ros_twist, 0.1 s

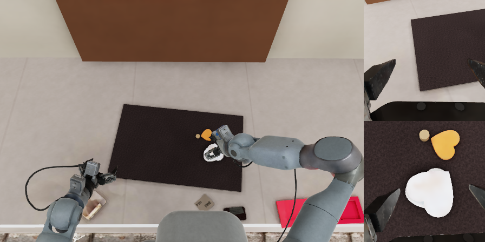R 542 -109 57, 35 24 -91, 58 -82 0, 99. L 422 337 191, 79 -20 -58, -26 -96 -3, 101. Camera -7 32 1353, 47 0 -88, 1 -100 0

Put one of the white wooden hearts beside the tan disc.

right_twist: {linear: {x: -0.006, y: 0.002, z: -0.022}, angular: {x: -0.01, y: -0.02, z: 0.06}}
right_gripper: {position: 0.099}
left_twist: {linear: {x: 0.000, y: 0.000, z: 0.000}, angular: {x: 0.00, y: 0.00, z: 0.00}}
left_gripper: {position: 0.101}
